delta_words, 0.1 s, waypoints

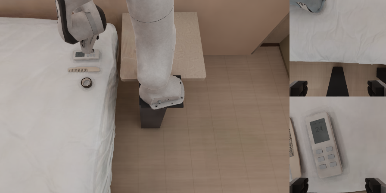R -255 799 595, -3 100 -8, 18 9 98, 75. L -269 574 -297, 2 100 0, -4 0 100, 78. Camera 936, 0 93 36, 100 0 0

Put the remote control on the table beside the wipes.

R left 22 up 11 near 6 tipaway 3 ccw 4 open 3
